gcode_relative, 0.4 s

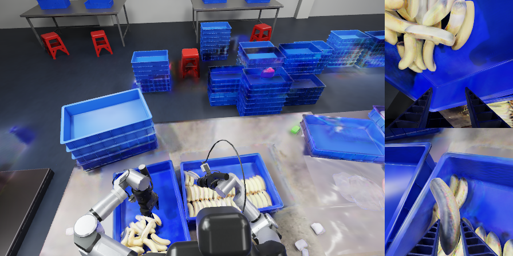R 522 -3 140, 59 49 -65, 46 -86 -23, 30. L 315 253 175, -18 -15 -97, 92 -38 -11, 51. Camera -111 71 1253, 70 -4 -71, -7 -100 -1

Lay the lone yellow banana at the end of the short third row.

T1 G91 G1 X43.3 Y-14.4 Z-40.7 A-0.6 B0.8 C-25.7 S14.4
T2 G91 G1 X-66.5 Y39.4 Z-36.4 A-1.9 B1.3 C-13.1 S52.1
